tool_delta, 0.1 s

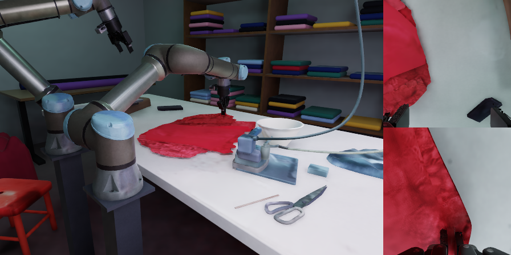R 197 348 1478, 6 99 11, 52 -13 84, 9. L -333 -3 1333, 31 88 35, -73 -1 68, 88. Camera 411, 0 29 96, 100 0 0

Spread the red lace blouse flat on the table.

R500502507500500500491
